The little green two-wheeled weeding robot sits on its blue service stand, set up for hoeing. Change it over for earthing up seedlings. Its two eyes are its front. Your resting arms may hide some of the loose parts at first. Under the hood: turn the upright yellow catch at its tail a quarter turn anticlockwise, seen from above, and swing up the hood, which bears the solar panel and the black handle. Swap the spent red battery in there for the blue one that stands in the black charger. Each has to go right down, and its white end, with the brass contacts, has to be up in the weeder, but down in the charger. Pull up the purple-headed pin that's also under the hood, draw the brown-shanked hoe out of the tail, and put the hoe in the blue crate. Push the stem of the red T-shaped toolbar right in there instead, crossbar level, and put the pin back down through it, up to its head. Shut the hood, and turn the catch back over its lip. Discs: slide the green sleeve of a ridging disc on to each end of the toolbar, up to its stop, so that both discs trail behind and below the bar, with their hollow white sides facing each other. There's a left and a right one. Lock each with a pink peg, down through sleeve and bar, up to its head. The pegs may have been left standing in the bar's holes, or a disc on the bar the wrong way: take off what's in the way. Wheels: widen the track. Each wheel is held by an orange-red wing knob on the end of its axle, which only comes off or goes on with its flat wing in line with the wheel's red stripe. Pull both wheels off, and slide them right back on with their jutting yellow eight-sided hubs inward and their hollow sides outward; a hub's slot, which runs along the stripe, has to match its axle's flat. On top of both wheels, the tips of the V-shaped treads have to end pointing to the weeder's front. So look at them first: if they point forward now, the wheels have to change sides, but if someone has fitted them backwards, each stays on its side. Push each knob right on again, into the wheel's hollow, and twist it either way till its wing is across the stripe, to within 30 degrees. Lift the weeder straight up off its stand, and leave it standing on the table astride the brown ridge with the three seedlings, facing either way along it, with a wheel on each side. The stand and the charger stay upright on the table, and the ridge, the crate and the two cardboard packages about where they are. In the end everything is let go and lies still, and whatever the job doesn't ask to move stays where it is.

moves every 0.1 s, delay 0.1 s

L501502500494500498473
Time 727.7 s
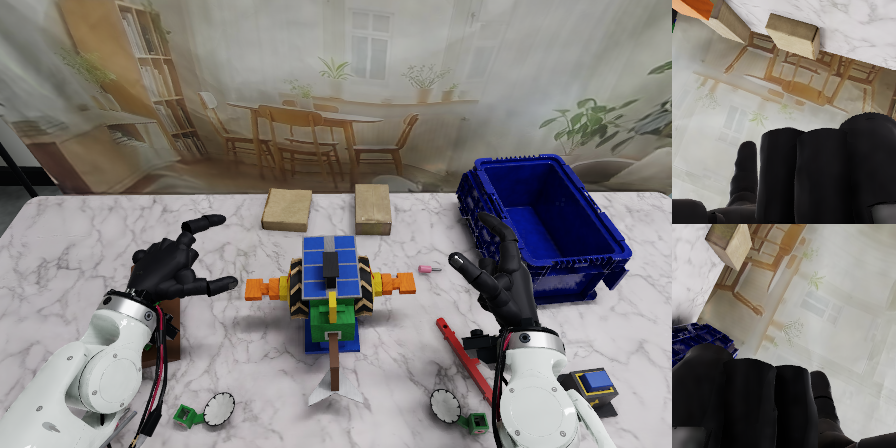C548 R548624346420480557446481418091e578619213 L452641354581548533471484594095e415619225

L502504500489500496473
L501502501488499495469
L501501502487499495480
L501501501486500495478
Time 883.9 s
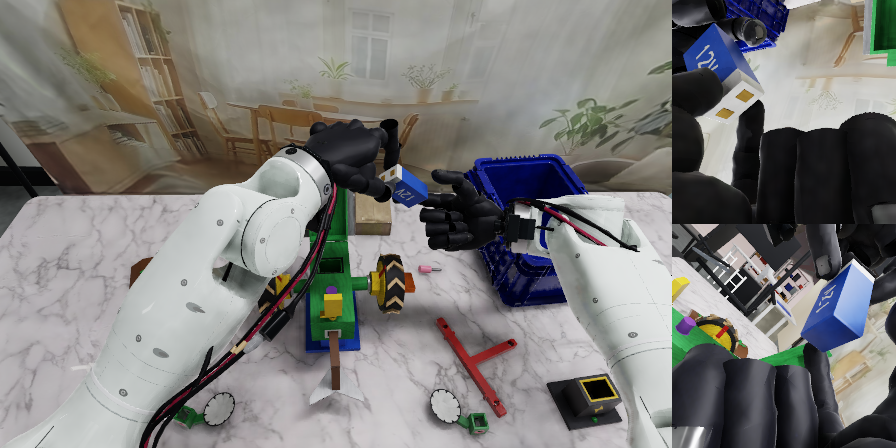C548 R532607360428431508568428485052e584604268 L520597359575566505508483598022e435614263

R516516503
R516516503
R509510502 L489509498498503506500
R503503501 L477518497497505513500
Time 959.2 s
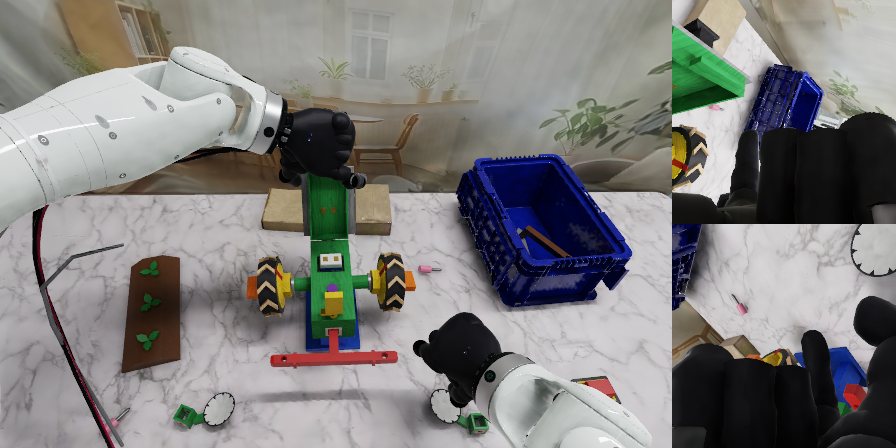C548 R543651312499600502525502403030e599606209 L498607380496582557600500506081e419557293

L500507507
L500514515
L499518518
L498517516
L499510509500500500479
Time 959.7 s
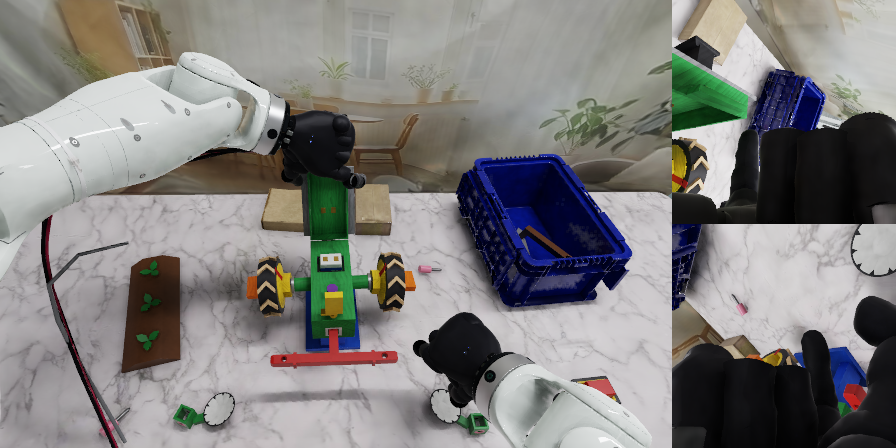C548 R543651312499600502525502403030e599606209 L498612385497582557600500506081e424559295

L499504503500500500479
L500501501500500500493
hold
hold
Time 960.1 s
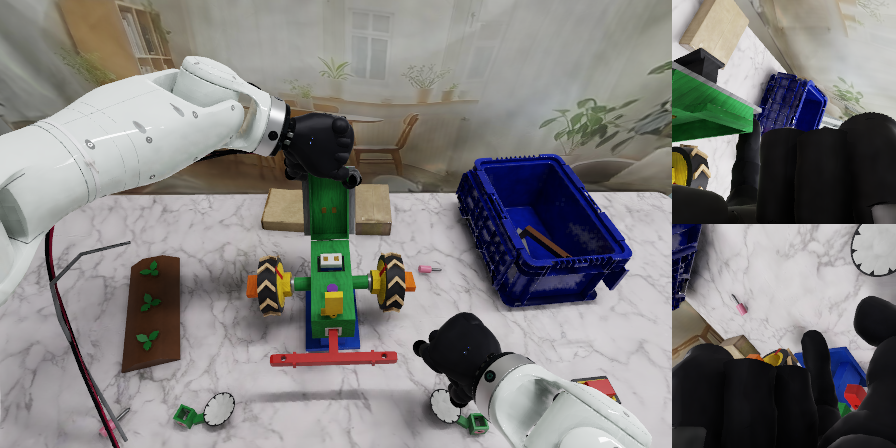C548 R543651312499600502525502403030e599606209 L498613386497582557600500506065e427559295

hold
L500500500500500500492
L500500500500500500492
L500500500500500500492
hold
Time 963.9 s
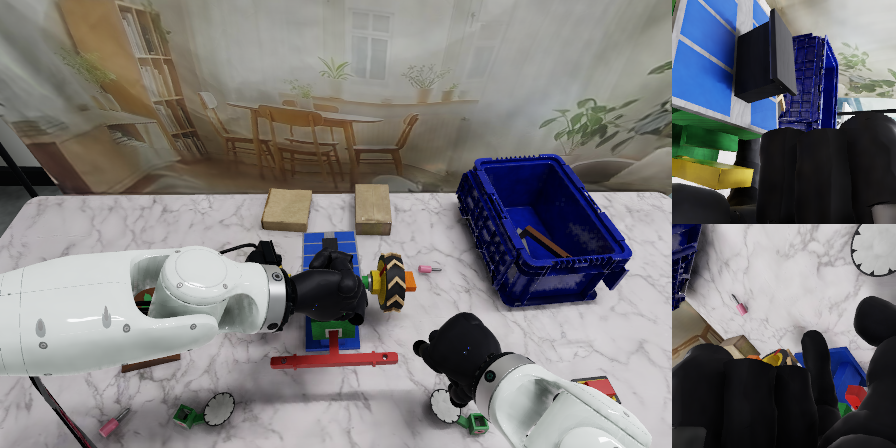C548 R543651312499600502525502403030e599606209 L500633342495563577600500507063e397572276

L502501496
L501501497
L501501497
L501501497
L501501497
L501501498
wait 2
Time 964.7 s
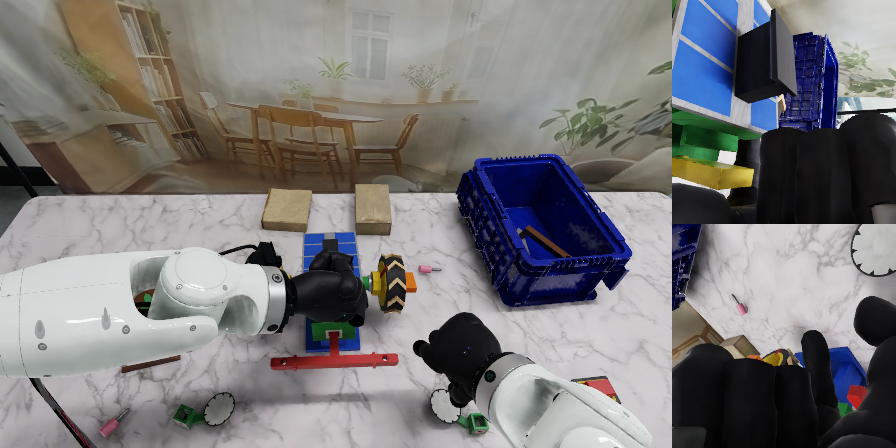C548 R543651312499600502525502403030e599606209 L500633341495564577600500506063e397572276

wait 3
L501500500500500500514
L501500500500500500510
hold
L498498504
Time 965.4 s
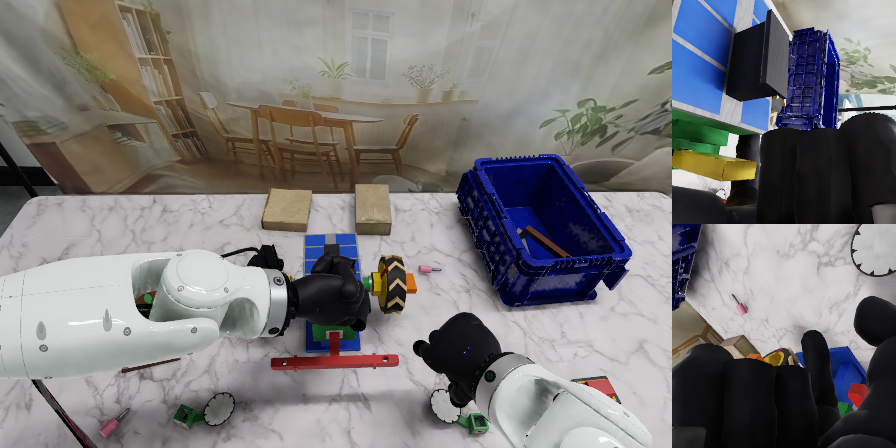C548 R543651312499600502525502403030e599606209 L500634340496565576600500505068e397573276

L498498504
L498498503
L498498503501500500515
L499498502500500500515
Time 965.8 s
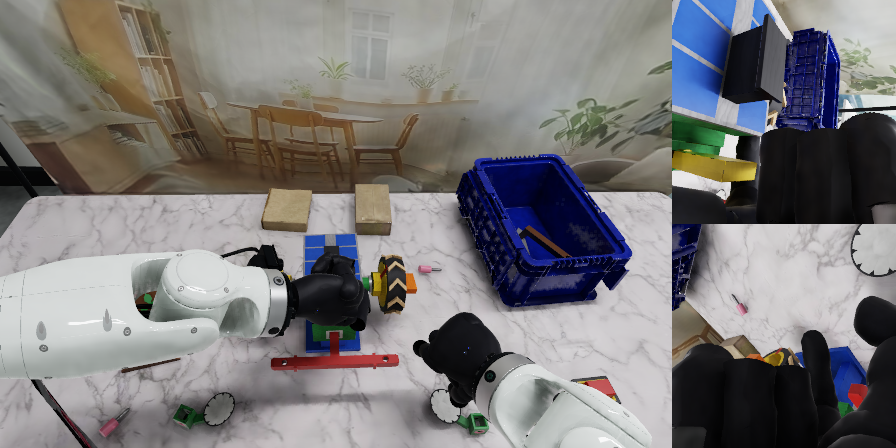C548 R543651312499600502525502403030e599606209 L500634340496564577600500505074e397573276

L499499502500500500507
hold
hold
hold
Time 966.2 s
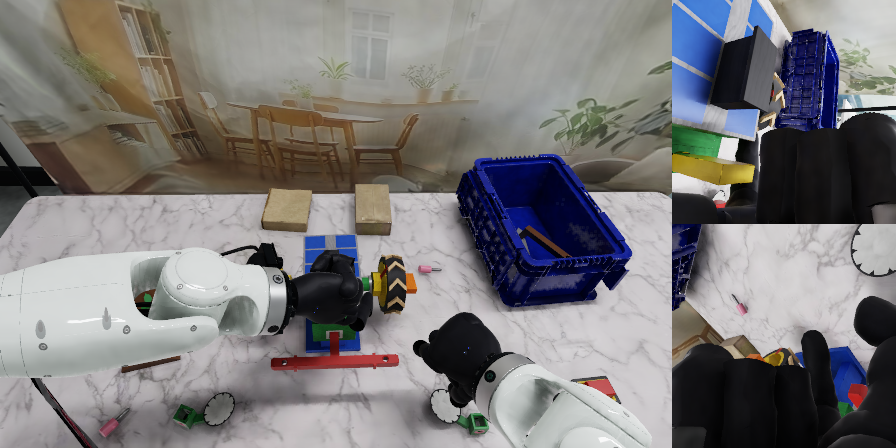C548 R543651312499600502525502403030e599606209 L500634341496564577600500505081e396572275

L500495491
L500491482
L502486479499497500492
L503484481498494499492
L504479486498490497476
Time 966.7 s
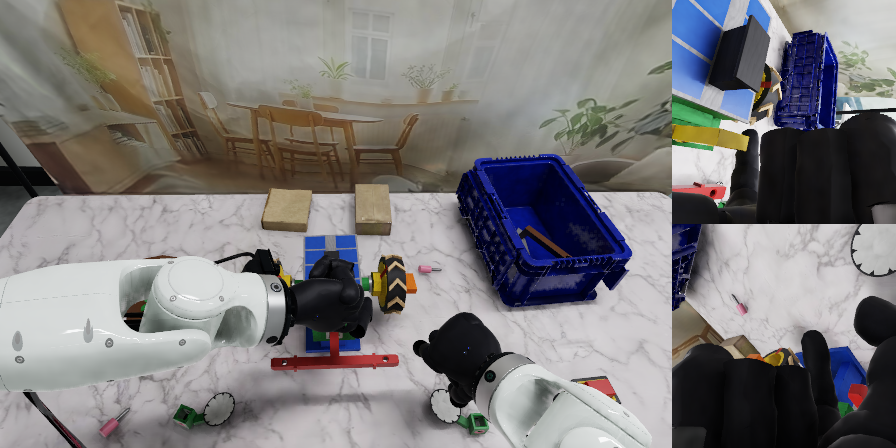C548 R543651312499600502525502403030e599606209 L500629335492565576599500511076e395572274

L504478491497487497481
L504480493497486496475
L505481495497486494482
L504486496496486493484
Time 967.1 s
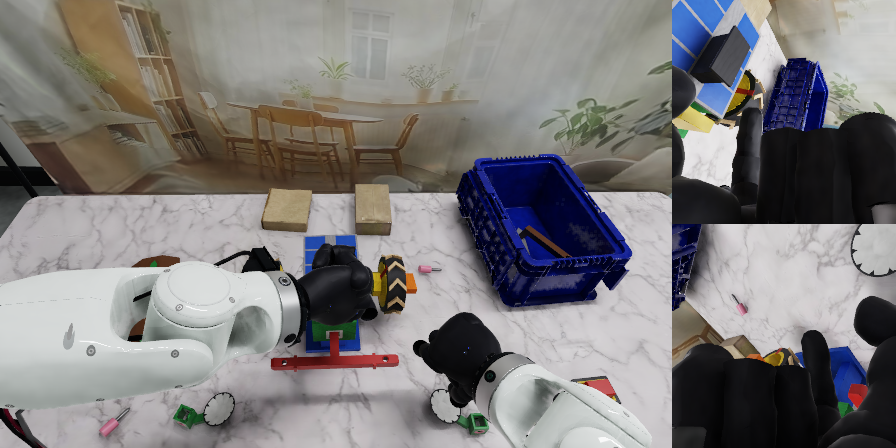C548 R543651312499600502525502403030e599606209 L500621333479569570594495533035e395573274

L504489497497486492491
L503494498497487491500
L502498498496487490500
L501501499496486489500e506519496
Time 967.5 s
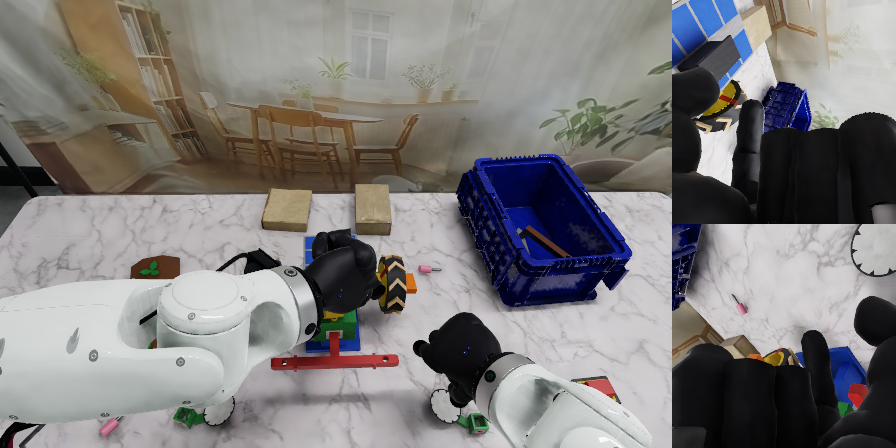C548 R543651312499600502525502403030e599606209 L500617334474574562584486552026e397577274

L502502498496487488500e507521495
L502505497495487488500
L501505498495487489500
L502506497495486490500
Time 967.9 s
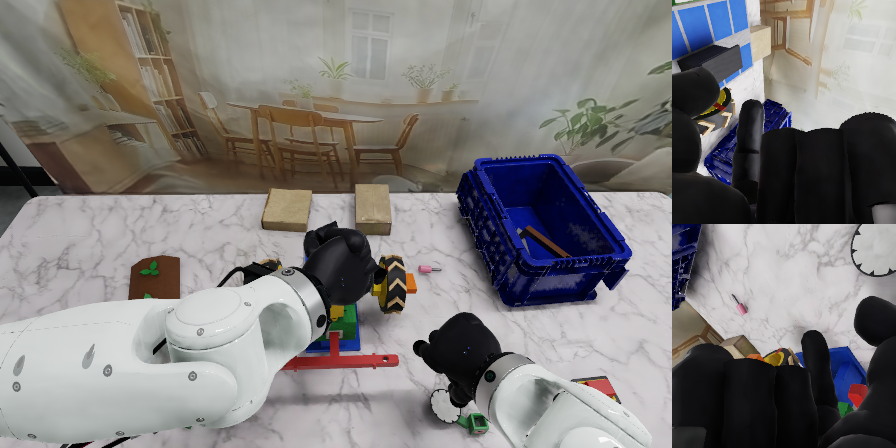C548 R543651312499600502525502403030e599606209 L499618334475581553569476569026e401584273

L502506497495486490500
L504506495494487490500
L504507494493486490500
L506507493493486491500
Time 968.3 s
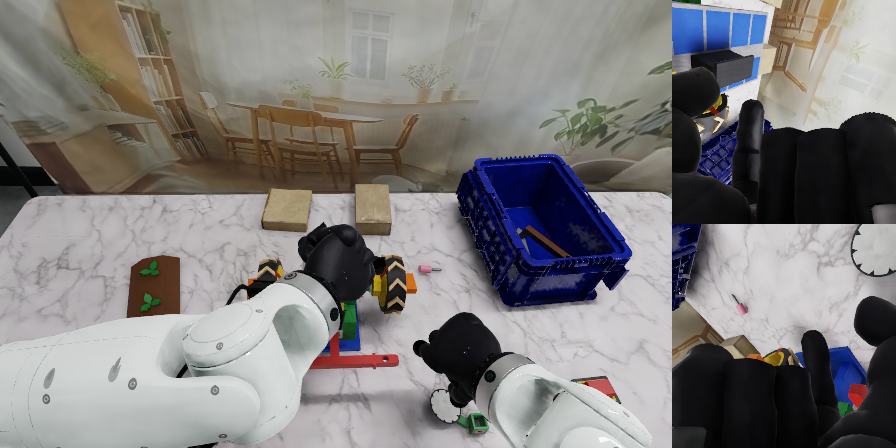C548 R543651312499600502525502403030e599606209 L499620334477588541548474583026e406590274

L506507492493486491500
L506506492493487492500
L506506493494488493500
L506504494495491494500
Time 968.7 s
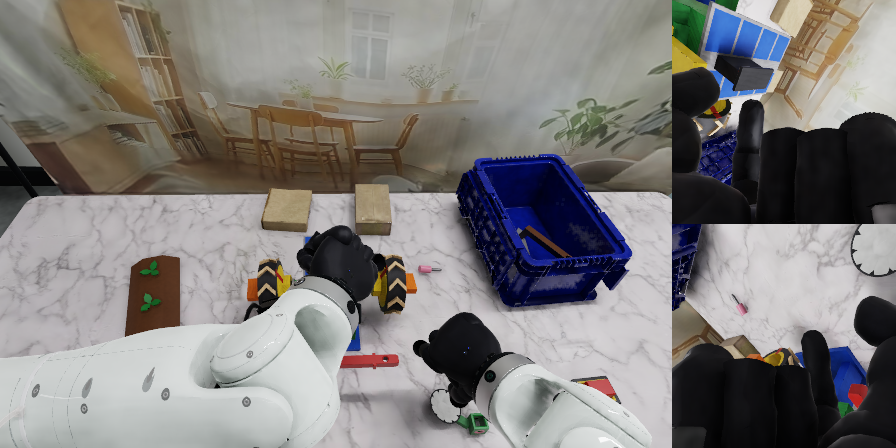C548 R543651312499600502525502403030e599606209 L501622331480594529528477593026e413595274

L505505494495492495500
L504505494495490494500
L505505494495491494500e516515495
L504503496497496497500e510511495
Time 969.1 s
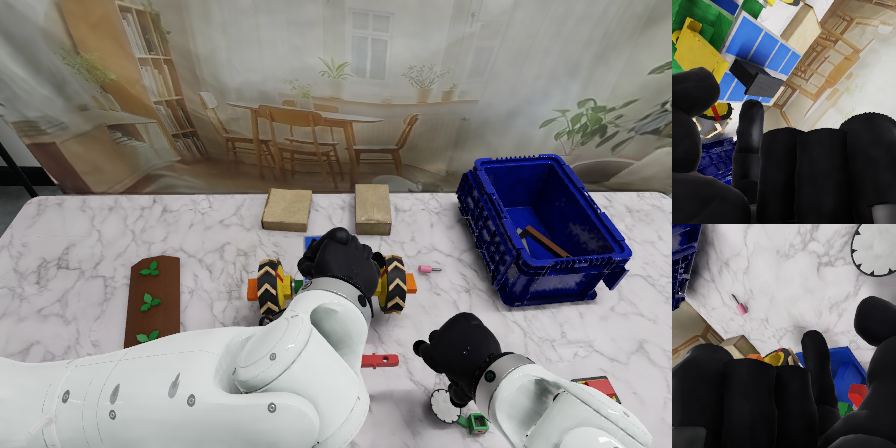C548 R543651312499600502525502403030e599606209 L502624330485597521514481597026e417599274

L502503498
L501501499
L501501499
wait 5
L500507501
L500513502500499500500
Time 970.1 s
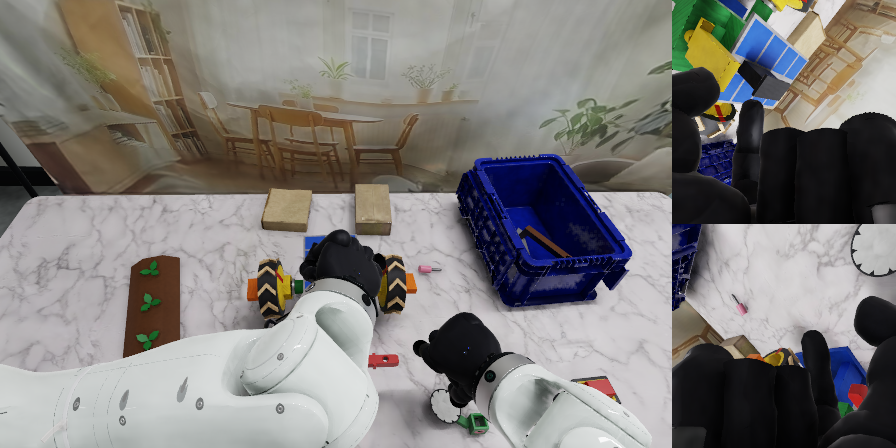C548 R543651312499600502525502403030e599606209 L503625329485597520513482597026e419601273

L499514501
L499512500
L499509501
L498509501
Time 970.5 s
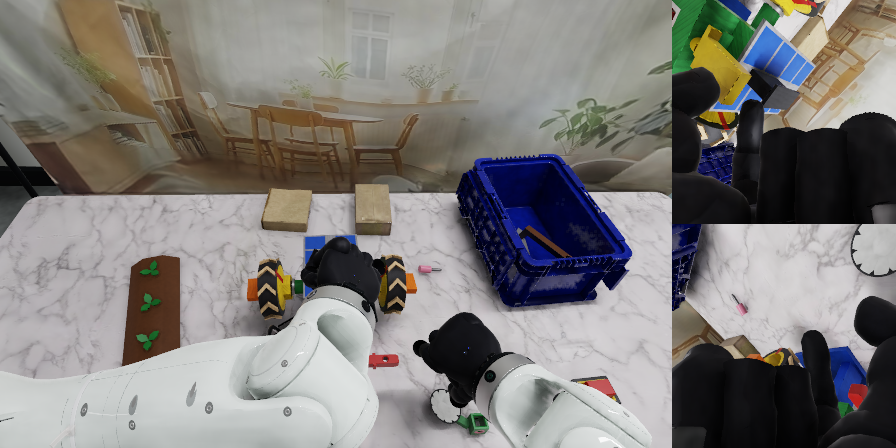C548 R543651312499600502525502403030e599606209 L502629330485597520512482598026e419602272

L498508501
L499506500499500500486e500505495
L499503500499500500486e501504496
hold
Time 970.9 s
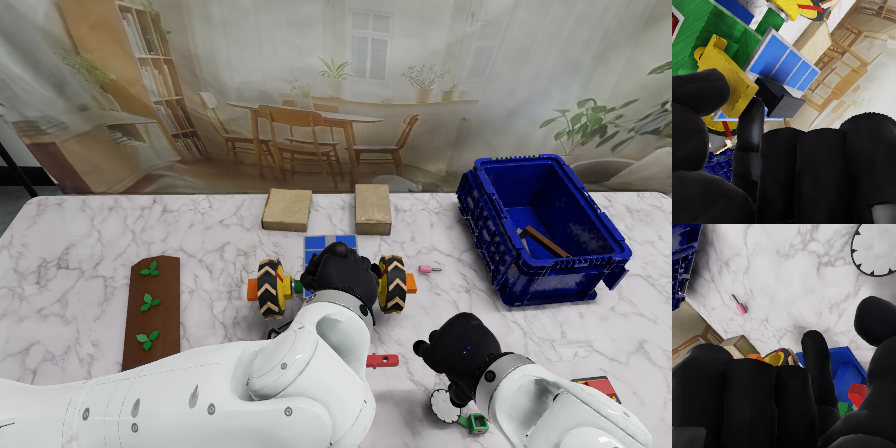C548 R543651312499600502525502403030e599606209 L502632330485597519512483598011e419603271

hold
hold
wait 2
L500500500500500500490
L500500500500500500490
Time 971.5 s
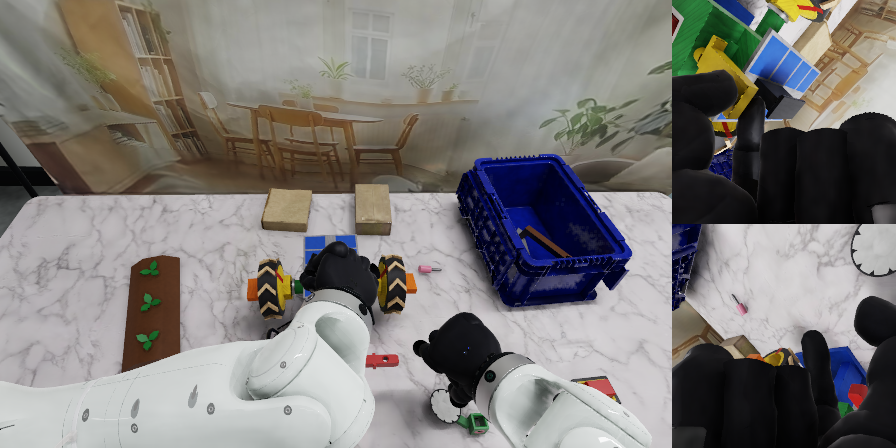C548 R543651312499600502525502403030e599606209 L502631330485597519512483598010e419603271

L500500500500500500495
L500500500500500500495
L500500500500500500495
L500500499500508500495
L500500499500516500495
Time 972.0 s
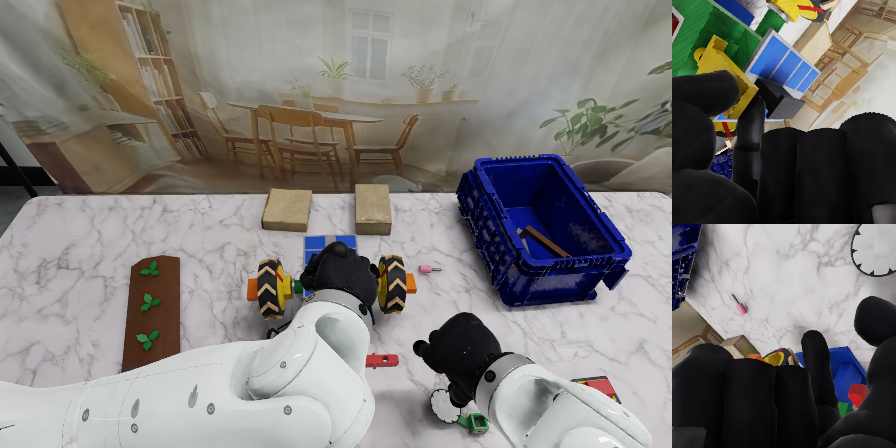C548 R543651312499600502525502403030e599606209 L503631330486597520517483597009e416602270

L497500499501518501495
L497500499501518501495
L497500499500518500495
L497500499500519500495
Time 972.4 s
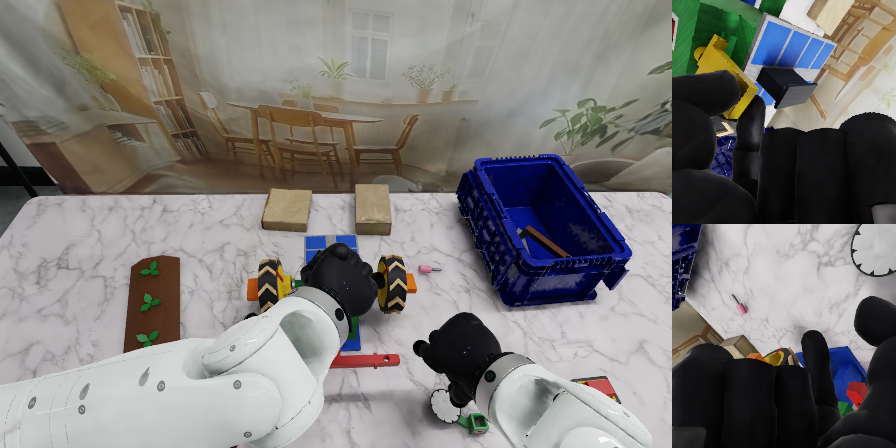C548 R543651312499600502525502403030e599606209 L503631330492597523542482589009e406597268

L497500499500519501495
L497500500500518501495
L497500500500518500495
L497500500500518500495
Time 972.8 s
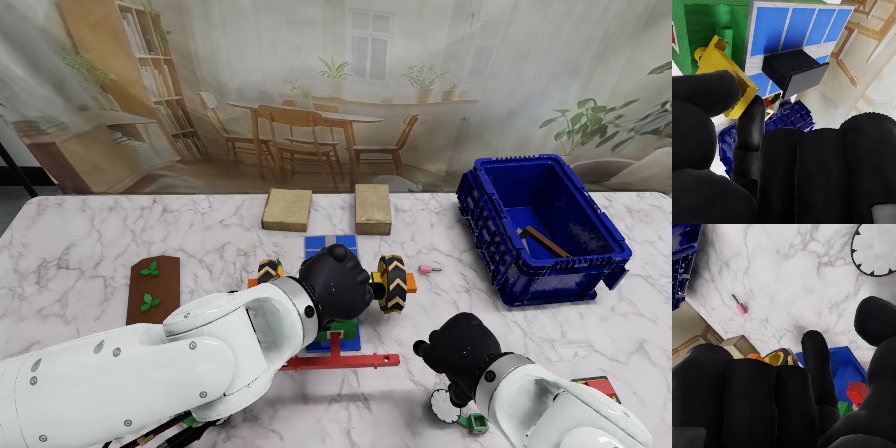C548 R543651312499600502525502403030e599606209 L502631329499597524565482574009e399591266

L497500500500518501495
L498500501500519501495
L498500501500519500495
L497500501500518500495e497494501
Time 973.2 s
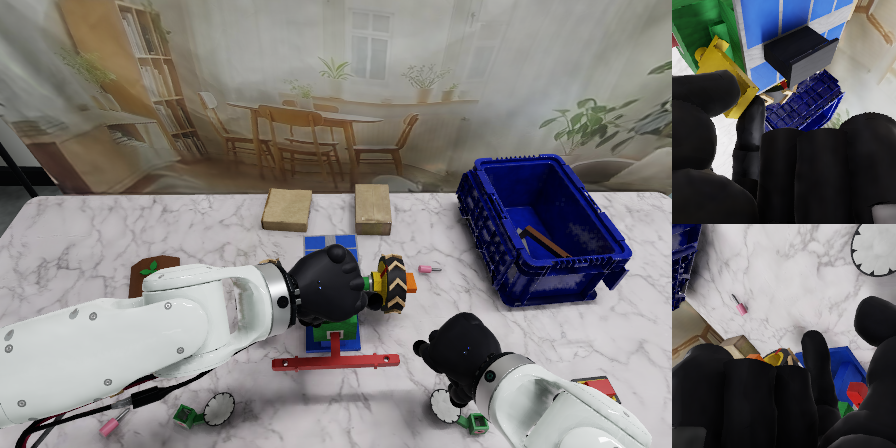C548 R543651312499600502525502403030e599606209 L502632329505597523583483552009e395586265

L498500501500518500495
L498499501500518500495
L498499501501518500495
L499500501501519500495
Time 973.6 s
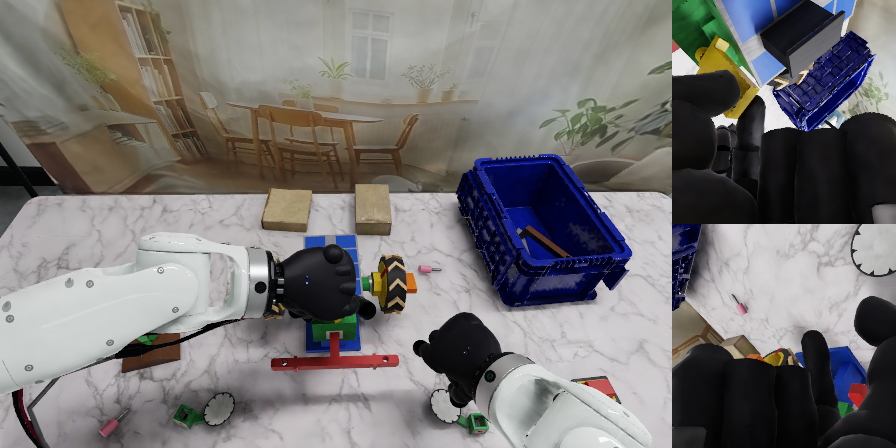C548 R543651312499600502525502403030e599606209 L501631328512597522594482528009e395584268

L499500501500519500495
L499500501500518501495
L500500501500516501495
L500500501500515500495
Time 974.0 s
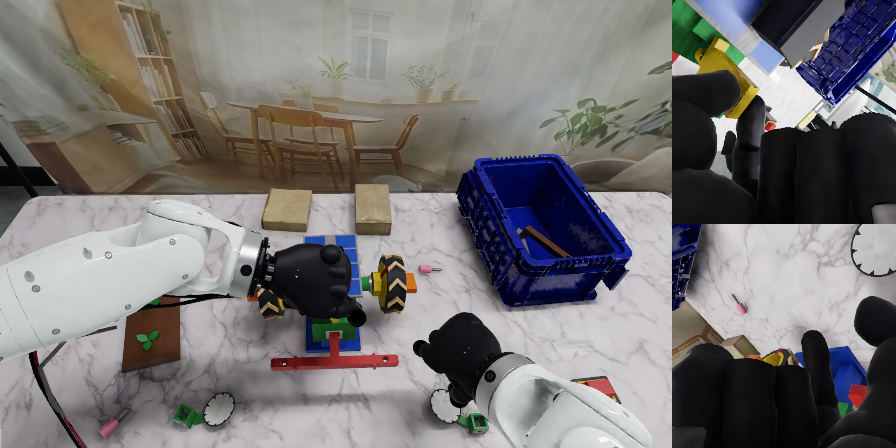C548 R543651312499600502525502403030e599606209 L501631328517597518598483502009e399581273

L500500501500513500495
L500500501500512501495
L500500501500507501495
hold
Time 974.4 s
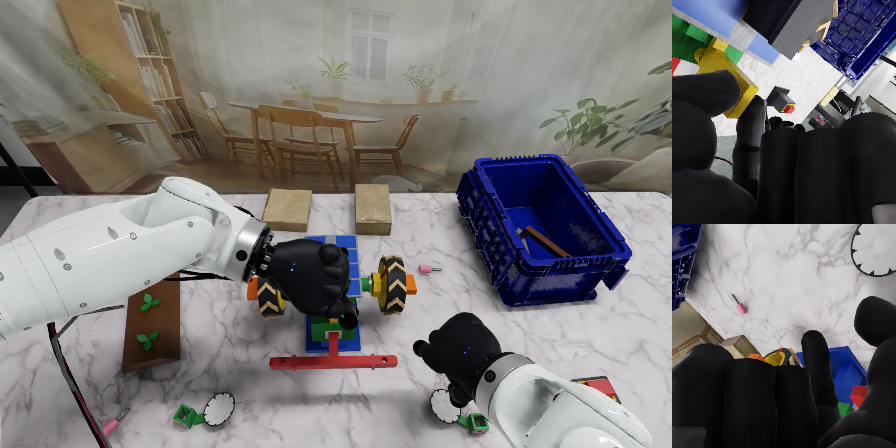C548 R543651312499600502525502403030e599606209 L501631328519597515598483487009e402579278

hold
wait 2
L501500501500500500520
L501500500500500500520
L500500500500500500510
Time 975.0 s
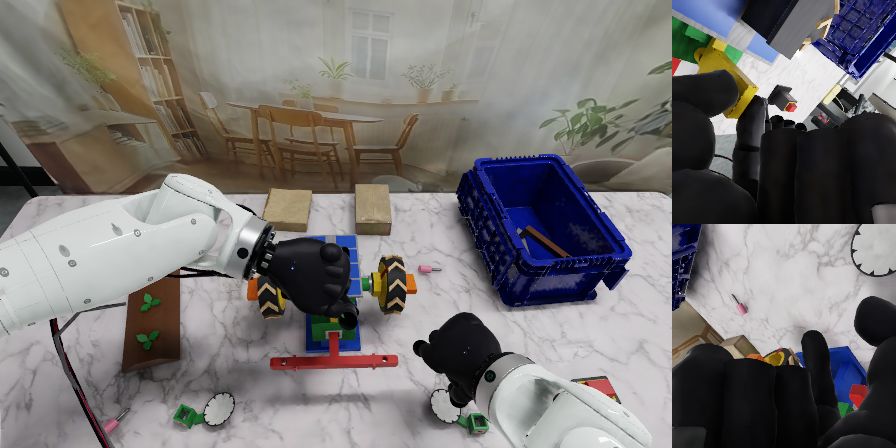C548 R543651312499600502525502403030e599606209 L501631329519597515598483487020e402578278

hold
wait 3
L496487495
L493474490500499499500
L483471495500493497500
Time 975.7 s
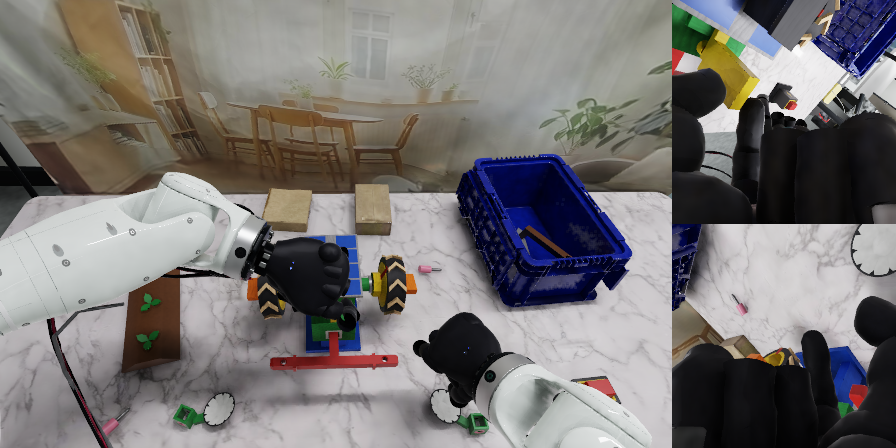C548 R543651312499600502525502403030e599606209 L500627326519597514598482487021e399577276

L473476500500488495500
L477487501500491497500
R488491500498498499505 L480491500499492498500
R476482500497495499505 L481489501499490497500
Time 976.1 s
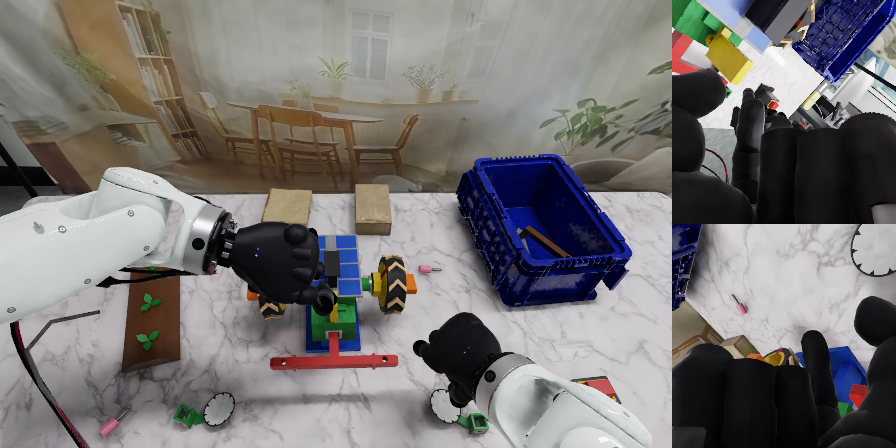C548 R542651312500600500526500403032e599607211 L491620326522596516597477501021e391575268

R467474502497493500500 L476489503499488497500
R479483501498495500500 L485493501499493498500
R479482502499495500500 L485494501499493498500
R475481500497494499500 L483493502498490498500
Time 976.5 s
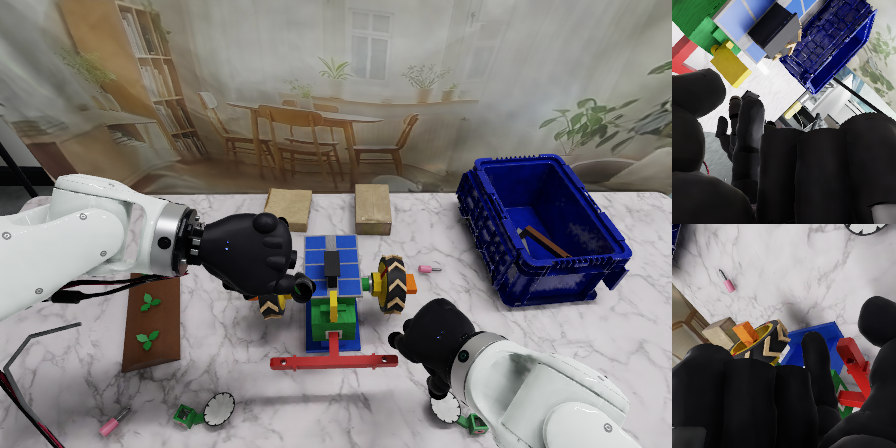C548 R533643312501600495533495406033e595612218 L484616327524595518596474513021e385573261

R467475501497493500500 L478493503498488499500
R479484501499496500500 L487495501499493499500
R478486501499495500507 L487496502499493500500
R472486498496493500507 L484495503497489500500
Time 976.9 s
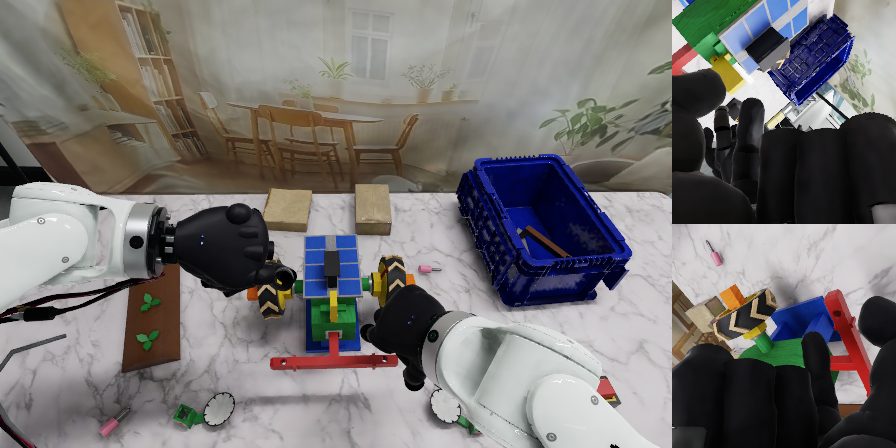C548 R523637311502600491539491409036e589616227 L478614328522596519593473527021e381570255

R466482499496491501500 L480495504497488500500
R467487499497491501500 L481496503497489500500
R465491497496491501500 L481496503497488500500
R466493495496491501500 L482496502497488500500
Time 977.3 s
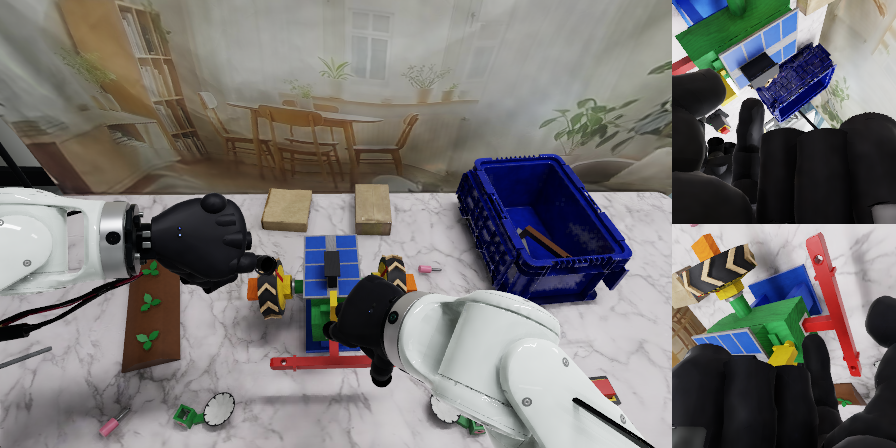C548 R509632310502599485551486415039e581619237 L470612330520596518586474544021e378567249

R466496495496490501500 L484498501496489502500
R466501494495490502500 L485498501496490503500
R466502494495490502500 L486497501496490502500
R466505493497490502500 L486498501495489503500
